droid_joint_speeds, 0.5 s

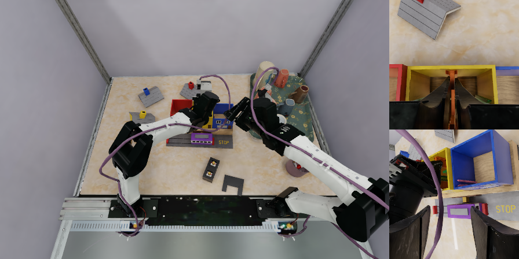R joints 32 67 53 -15 9 56, 322 -103 215, 80 33 -50, -13 -71 -69, 51. L joints -44 111 80 -6 -35 -22, 435 10 128, 87 -5 -49, -6 -100 0, 5. Camera -110 21 863, 50 3 -87, 0 -100 -3

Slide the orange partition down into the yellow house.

[0.00, 0.00, 0.00, 0.00, 0.00, 0.00, 0.42, 0.00, 0.00, 0.00, 0.00, 0.00, 0.00, 1.00]
